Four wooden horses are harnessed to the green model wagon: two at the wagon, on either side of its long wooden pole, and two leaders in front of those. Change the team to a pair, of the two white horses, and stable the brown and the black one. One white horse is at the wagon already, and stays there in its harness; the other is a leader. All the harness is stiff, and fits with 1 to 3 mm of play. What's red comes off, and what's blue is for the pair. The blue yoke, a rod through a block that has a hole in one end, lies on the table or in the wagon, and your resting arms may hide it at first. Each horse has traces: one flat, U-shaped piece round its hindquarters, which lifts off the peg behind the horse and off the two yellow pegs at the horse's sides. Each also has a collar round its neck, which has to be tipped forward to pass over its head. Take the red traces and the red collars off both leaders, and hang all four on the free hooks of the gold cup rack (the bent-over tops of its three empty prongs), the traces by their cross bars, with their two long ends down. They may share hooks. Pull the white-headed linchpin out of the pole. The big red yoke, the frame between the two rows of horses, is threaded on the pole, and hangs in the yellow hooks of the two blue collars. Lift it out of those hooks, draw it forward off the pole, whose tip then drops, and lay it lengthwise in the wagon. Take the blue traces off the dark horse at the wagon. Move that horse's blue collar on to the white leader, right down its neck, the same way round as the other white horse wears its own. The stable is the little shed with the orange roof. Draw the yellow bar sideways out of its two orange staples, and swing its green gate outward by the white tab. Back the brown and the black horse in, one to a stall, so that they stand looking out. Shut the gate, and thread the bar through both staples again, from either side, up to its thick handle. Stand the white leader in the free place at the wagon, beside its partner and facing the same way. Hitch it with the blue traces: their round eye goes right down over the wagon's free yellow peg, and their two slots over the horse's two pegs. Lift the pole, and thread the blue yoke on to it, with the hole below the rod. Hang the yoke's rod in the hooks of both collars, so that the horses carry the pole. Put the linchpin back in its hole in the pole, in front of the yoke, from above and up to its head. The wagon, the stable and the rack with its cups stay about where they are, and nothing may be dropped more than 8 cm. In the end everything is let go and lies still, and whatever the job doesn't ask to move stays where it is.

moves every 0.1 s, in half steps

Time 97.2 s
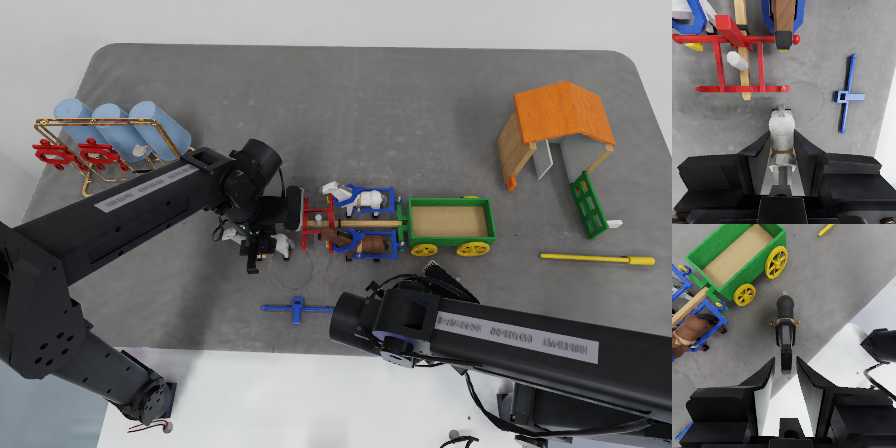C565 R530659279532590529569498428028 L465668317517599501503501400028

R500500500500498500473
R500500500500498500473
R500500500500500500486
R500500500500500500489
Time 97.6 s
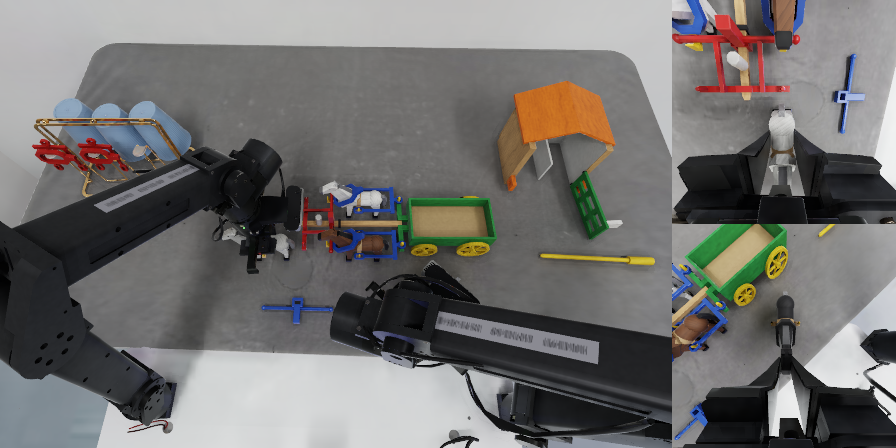C565 R530659279532590529570498428013 L465668317517599501502501400028

R500500500500500500489
R500500500500500500489
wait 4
R500490500 L500482500
R500480500 L499464502500498500490
R503472500 L496442515500486500490
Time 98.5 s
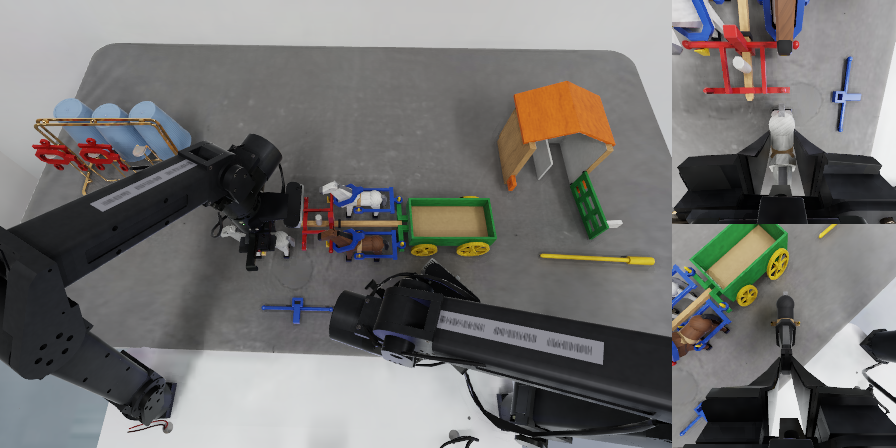C565 R530657279532590529570499428013 L466664317517598501503501400028

R507470498 L491430526500474500490
R507478498 L490448520499476502490
R511486498501498498490 L493460530498472503490
R516490499501496498490 L496462549498466503490
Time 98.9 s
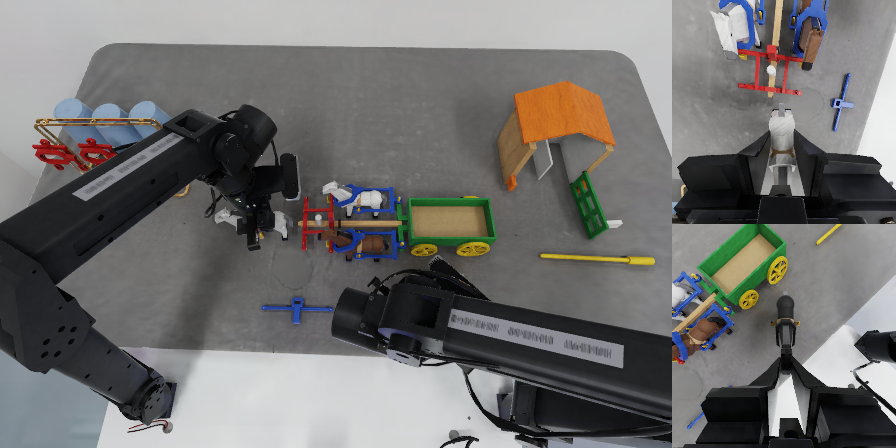C565 R531653279531590529570499429013 L466654323517598503518500402028

R514492501 L494472541503474502490
R539496504501490496490 L497488540500476503490
R564498508502482497490 L503496550500476503490
R577496511502478497490 L506498565502472501490
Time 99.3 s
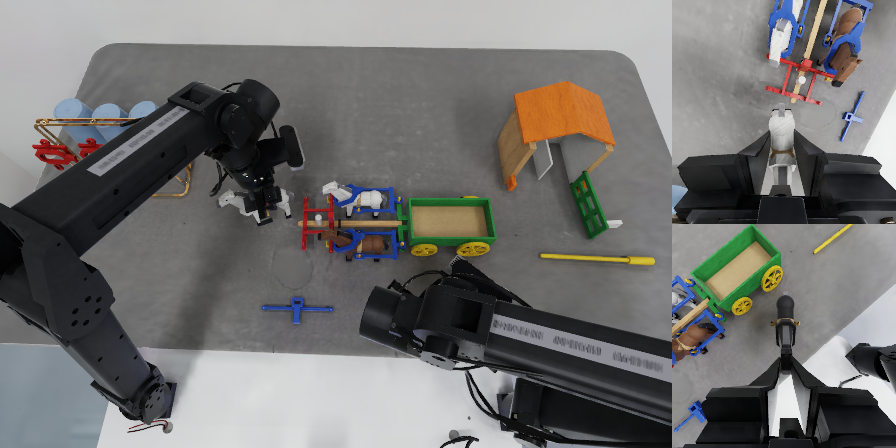C565 R540653279529590531574499433013 L467652333516598505532500405028

R547498510501484498490 L502496541503480502490
R545498516501484498490 L503502542500482503490
R556498522503482500490 L509508554500480503490
R571496526504478498490 L512516567503476502490
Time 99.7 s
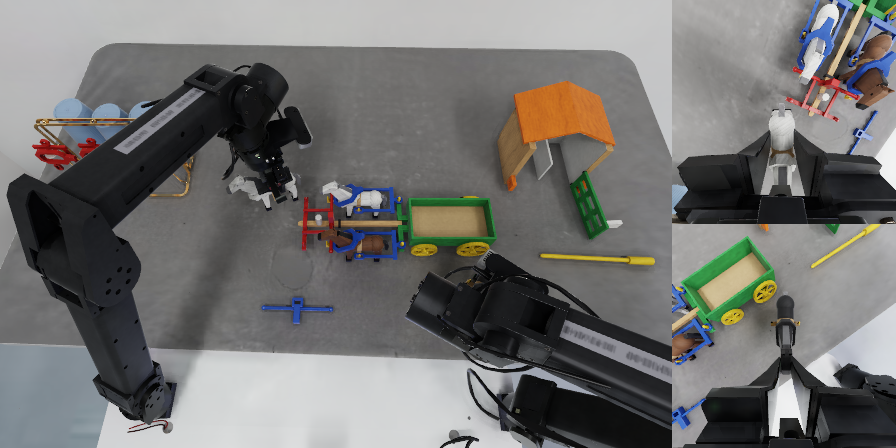C565 R551653281526591533580499440013 L469654342516599507542500409028

R543498520502482497490 L503510542503482502490
R542498524502480497490 L505510544502484501490
R553498530503480500490 L511516556502484501490
R565496534503476500490 L513526562502482501490
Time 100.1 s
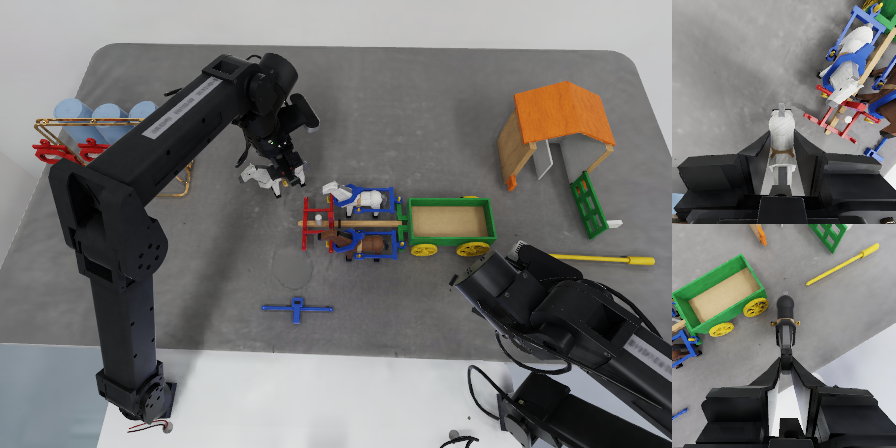C565 R563653285524590536585499447013 L472658352515598508550500414028

R535496526503480500490 L506516539500486503490
R533496530503478500490 L504514541503486502490
R544496538503478502490 L509518552503484502490
R556494545504474501490 L511530561503482502490
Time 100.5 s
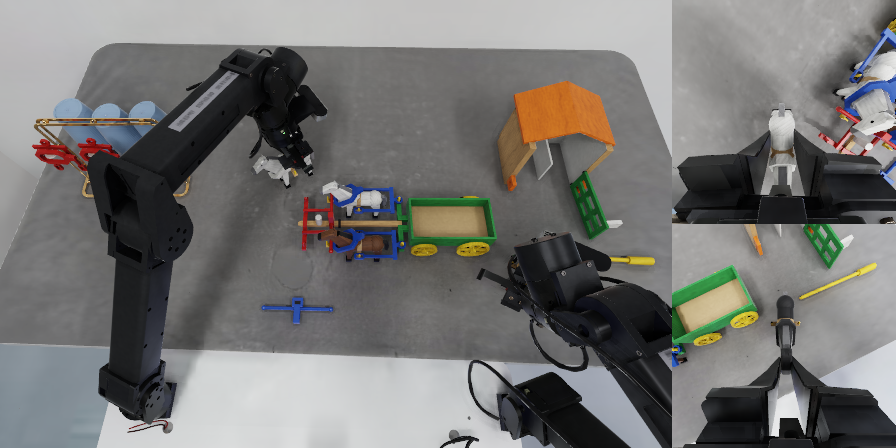C565 R573653289522590537589497454013 L475662360515598510557500418028

R531494536504476501490 L504520538500486503490
R530492540507476500490 L496506515500492503490
R542494547506478502490 L494496505
R555490556507476500490 L494496505
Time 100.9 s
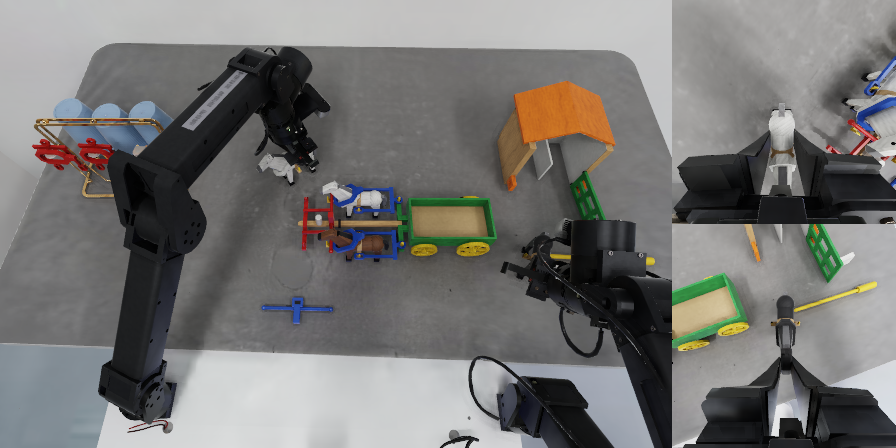C565 R582654294518591536593497463013 L476664363514598510560499420028

R532486547510478500490 L494496505
R533484550513478500490 L494498505
R544488555509480502490 L495498504
R556486565510478500490 L498498503
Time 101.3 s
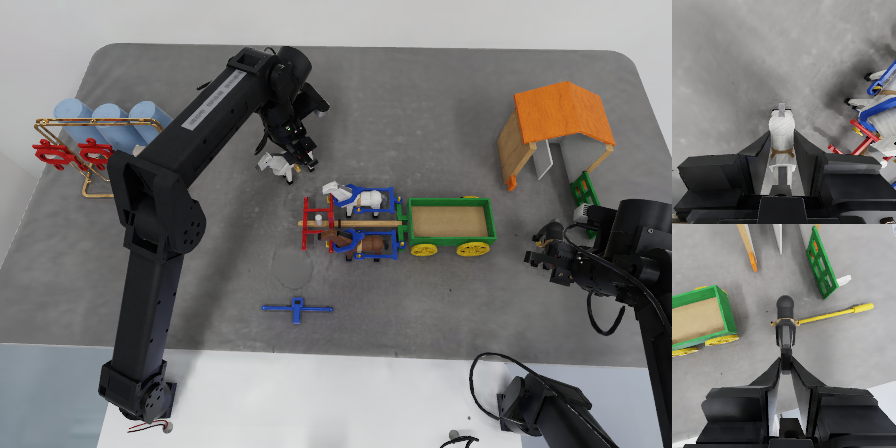C565 R591655301514592537596497472013 L475664364513599511560500420028

R533486550511482498490
R530484553513482500490
R541486561510482500490
R551486568510480500490
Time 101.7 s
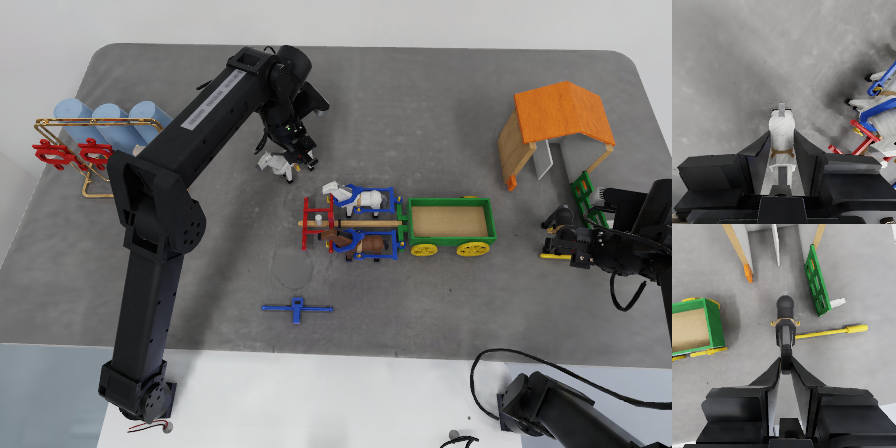C565 R599655308511592538598497480013 L475664364513599511561501420028

R533484552510484500490
R525484546512486501490
R522486544512488501490
R522488544510488500490
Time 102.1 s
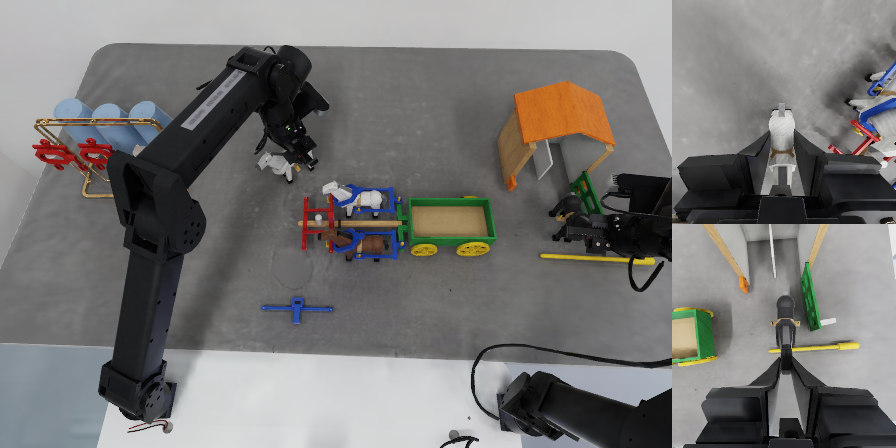C565 R605655314508592539599497487013 L475664364513599511561501420028

R517488540510490500490
R515488536510492503490
R510488533510492503490
R507488530509492502490
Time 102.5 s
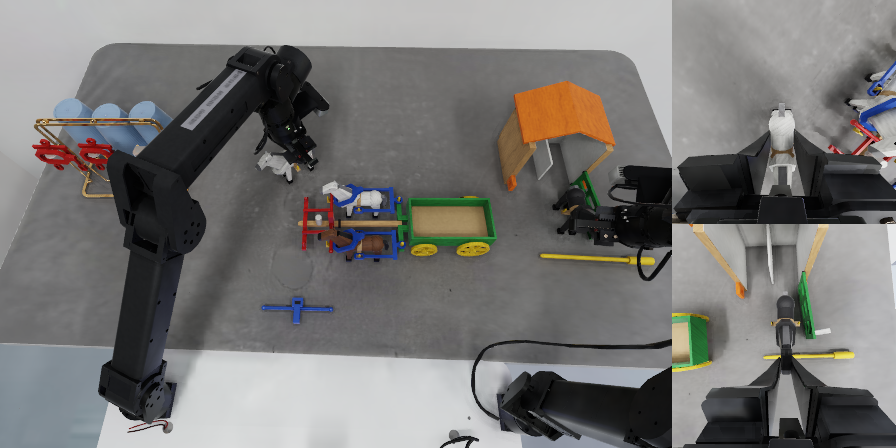C565 R608655317507592539599497490013 L475664364513599511561501420028

R507488530509492502490
R508488529509494502490
R508488526509494502490
R503490522510494503490
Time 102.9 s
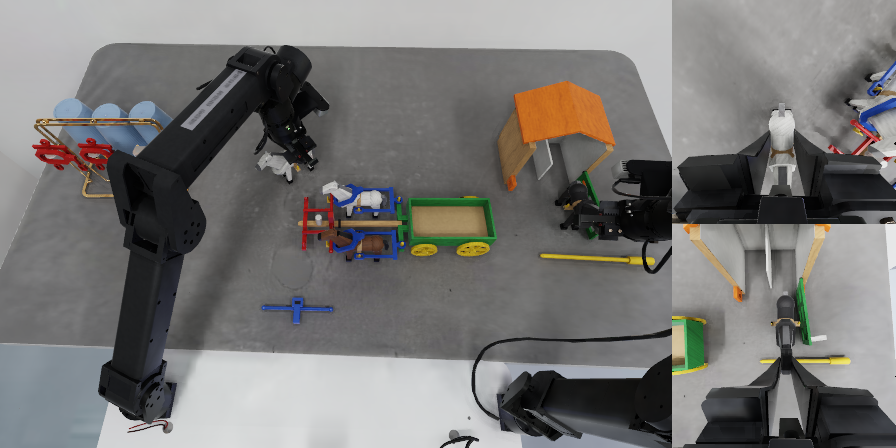C565 R611654319507592539600496492013 L475664364513599511561501420028

R498490519510496503490
R497490518509496502490
R497490518509496502490
R497490518509496502490
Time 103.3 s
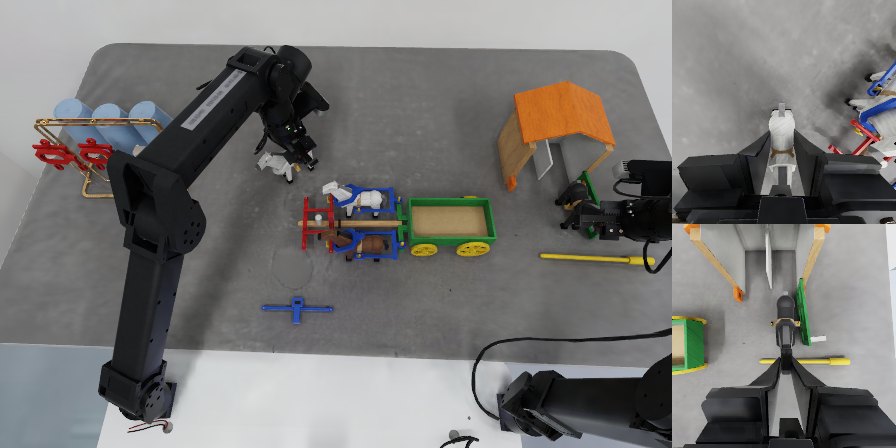C565 R611654320506592540600497492013 L475664364513599511561501420028

R497490518509498502490
R499492514506498502490
R500494510
R499496504
